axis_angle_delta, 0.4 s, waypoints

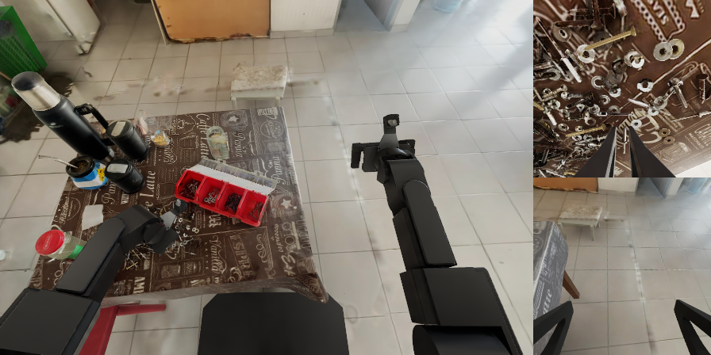R 612 -267 188, 83 -8 -55, -2 -99 13, 99. L 398 311 20, -1 0 -100, -58 -82 1, 12. Base. Camera 219 25 704, 50 0 -87, 0 -100 0

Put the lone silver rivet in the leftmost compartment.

left position: 0.0 -0.1 -0.3; rotation: -0.13 -0.99 0.09 0.3; gripper: 1.2
base: 0.0 0.0 0.0
